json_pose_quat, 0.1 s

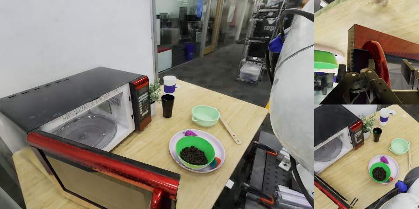R 344 504 125, 59 -53 -61, 67 74 0, 46. Camera 273 581 554, 50 -69 -53, -81 -58 0
{"arm": {"position": [0.344, 0.504, 0.125], "rotation": [0.411, 0.321, 0.838, -0.158], "gripper": 0.046}}

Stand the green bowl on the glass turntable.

{"arm": {"position": [0.336, 0.507, 0.131], "rotation": [0.411, 0.321, 0.839, -0.158]}}
